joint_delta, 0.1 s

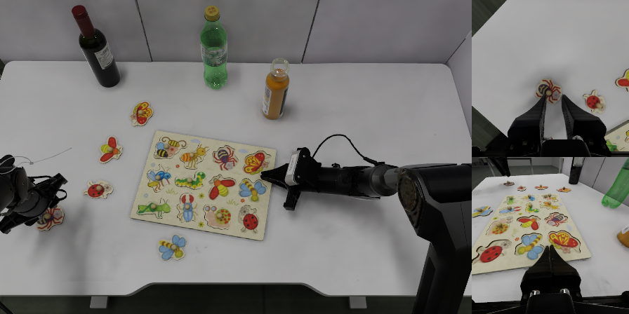R joints 8 130 -53 -78 -54 20, 362 -78 17, 24 85 -46, 96 -27 0, 0. L joints 13 92 -40 10 32 -41, 265 396 51, 15 14 -98, 75 -66 2, 27. Camera 9 -3 847, 44 0 -90, 1 -100 1

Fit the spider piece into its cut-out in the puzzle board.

R499502503495513501500 L507512505519489488501
